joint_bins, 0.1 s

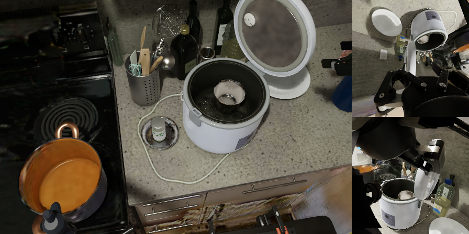R joints 25 -43 -57 -134 17 131 -73, 465 -220 411, 65 47 -60, -54 84 7, 87. Camera 33 248 973, 51 -10 -86, -19 -98 0

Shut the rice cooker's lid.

131 129 125 129 130 130 127 253
